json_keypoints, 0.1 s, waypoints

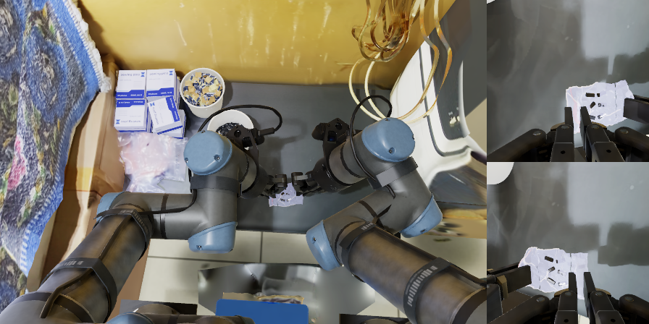R 334 -64 61, -5 37 -93, 11 -92 -38, 8. L 324 8 60, 4 -37 -93, 11 -92 37, 8. Camera 74 31 1014, 32 4 -95, 6 -100 -2
{"right": {"points": [340.6, -109.0, 172.5, 332.9, -51.0, 66.8, 336.0, -77.2, 56.1]}, "left": {"points": [319.2, 52.1, 171.5, 326.0, -4.8, 65.2, 322.9, 21.5, 54.7]}}

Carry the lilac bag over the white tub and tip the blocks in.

{"right": {"points": [361.3, -89.2, 200.9, 354.1, -34.9, 93.6, 356.4, -53.8, 85.9]}, "left": {"points": [338.8, 70.4, 201.2, 346.9, 17.9, 93.1, 344.6, 36.9, 85.7]}}
